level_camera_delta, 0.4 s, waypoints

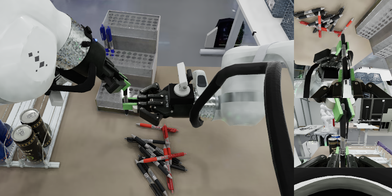R -40 515 419, -100 0 0, 0 0 100, 10. L -45 441 421, 52 82 26, -44 0 90, 16. Camera 719, 2 76 65, 100 -2 0

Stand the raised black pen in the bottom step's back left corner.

R523498500500500496514 L497498506500500500484
